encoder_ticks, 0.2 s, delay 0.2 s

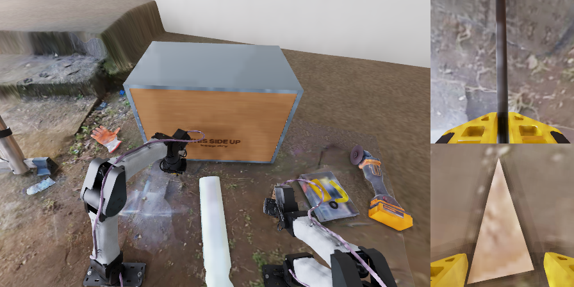R joints 8 65 18 -8 10 14, 255 -306 20, 58 -11 -81, -17 -99 1, 62. L joints -26 116 94 -60 -5 -23, 382 136 80, 17 2 -98, -6 -100 -3, 9. Camera -100 -41 807, 67 1 -74, 1 -100 0
2136,2790,2249,1961,2166,2204,62,1749,3367,3119,1368,1990,1792,9

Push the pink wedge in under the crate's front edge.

2141,2829,2232,2032,2164,2205,62,1748,3363,3119,1378,1985,1790,0
